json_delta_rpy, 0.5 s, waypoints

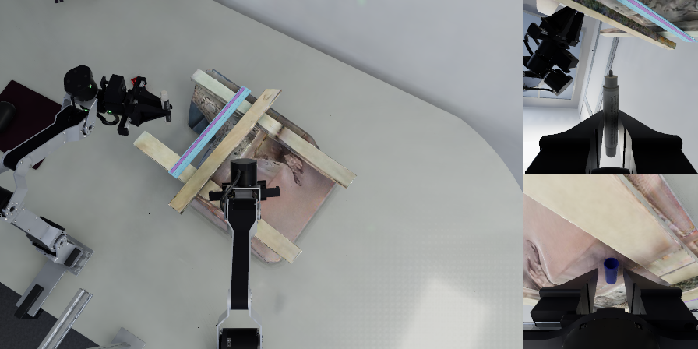R 373 -71 178, 40 27 -88, -56 83 0, 34. L 409 157 320, 38 -92 -1, 89 37 -26, 15. Camera 119 -276 1290, 26 16 -95, 50 -86 -1

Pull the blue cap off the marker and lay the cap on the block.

{"right": {"position": {"x": 0.0, "y": 4.7, "z": 32.6}, "rotation": {"roll": 0.1, "pitch": -0.3, "yaw": 0.1}, "grip": 0.41}, "left": {"position": {"x": -1.8, "y": -2.2, "z": 2.9}, "rotation": {"roll": 0.2, "pitch": -0.4, "yaw": -0.3}, "grip": 0.00}}
